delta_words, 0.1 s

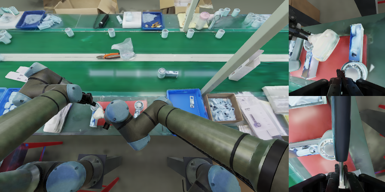R -197 651 167, -36 92 15, -37 1 -93, 9. L -309 652 257, 50 85 -16, -87 50 -6, 1. Camera 760, 0 90 43, 100 0 0

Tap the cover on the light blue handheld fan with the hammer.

R left 4 down 2 near 3 tipaway 0 close 9 L left 2 away 2 close 1
